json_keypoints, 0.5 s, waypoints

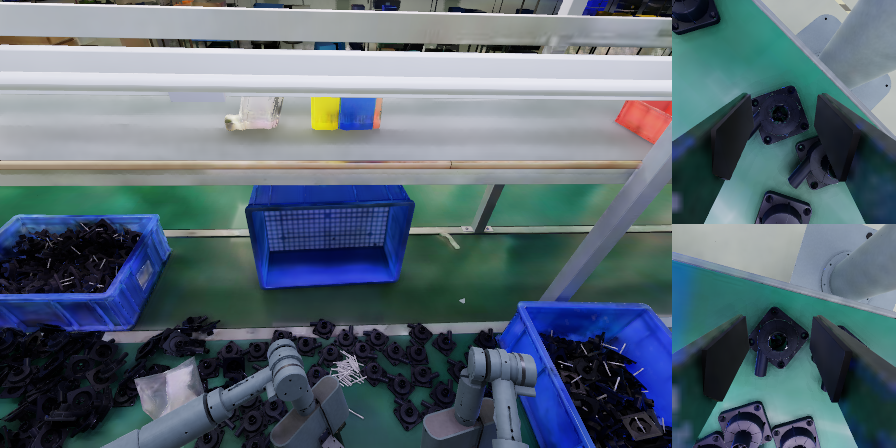R 233 -256 53, -30 -3 -95, -27 96 5, 50. L 246 -12 51, -33 -31 -89, -74 67 4, 50. Base. Camera 72 1 865, 76 -1 -65, 0 -100 2
{"right": {"points": [269.6, -252.4, 167.2, 242.8, -290.1, 51.1, 224.0, -222.5, 54.7]}, "left": {"points": [285.5, 25.3, 157.9, 219.8, 12.0, 52.3, 271.8, -35.4, 49.4]}, "base": [0.0, 0.0, 0.000]}

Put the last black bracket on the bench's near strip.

{"right": {"points": [269.4, -252.6, 197.5, 251.8, -287.0, 78.6, 216.1, -227.1, 87.3]}, "left": {"points": [284.2, 21.0, 189.4, 215.6, 2.8, 86.5, 273.3, -36.8, 79.0]}, "base": [0.0, -0.1, 0.000]}
